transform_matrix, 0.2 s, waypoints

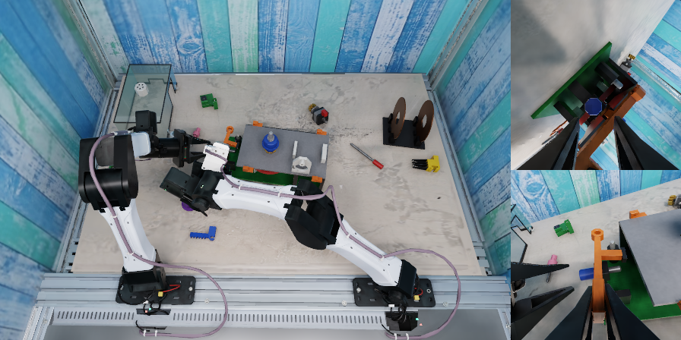R 341 155 107, 91 -15 -38, -23 -96 -18, 10. L 400 205 67, 30 -85 -43, 70 -12 71, 31. Camera -177 29 949, 49 2 -87, 2 -100 -2
right matrix: 0.339 -0.234 0.911 0.341 -0.249 -0.956 -0.152 0.155 0.907 -0.176 -0.382 0.107; gripper: 0.010
left matrix: 0.651 0.698 0.297 0.400 0.513 -0.117 -0.850 0.205 -0.559 0.706 -0.434 0.067; gripper: 0.031

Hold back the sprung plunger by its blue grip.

right gripper: 0.000
left matrix: 0.651 0.694 0.308 0.404 0.519 -0.110 -0.848 0.201 -0.555 0.711 -0.432 0.065; gripper: 0.032
